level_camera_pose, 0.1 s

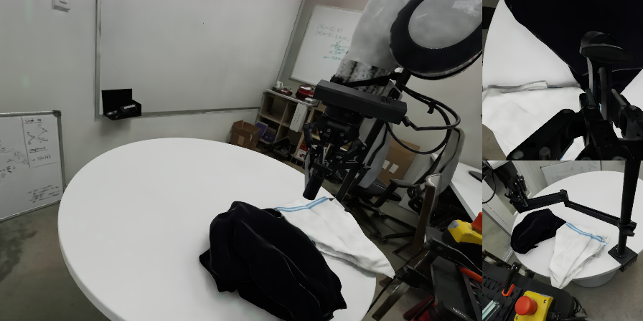R 219 173 446, 0 100 -1, -90 1 43, 18. Camera 408, 11 40 91, 96 -27 0
R555543361500600499410501543018

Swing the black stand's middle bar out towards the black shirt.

R536542358500600500425500566000
